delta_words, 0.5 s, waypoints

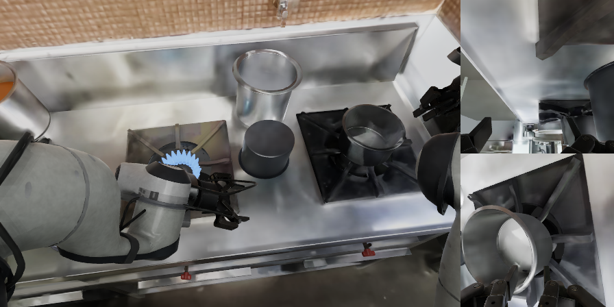R 573 657 537, -37 93 4, 93 37 -6, 35. L 41 740 291, 79 60 10, -12 -1 99, 88. Camera 855, 0 85 52, 100 0 0

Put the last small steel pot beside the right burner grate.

R left 19 down 59 near 5 tipnear 3 cw 1 tipright 2 open 1 L right 0
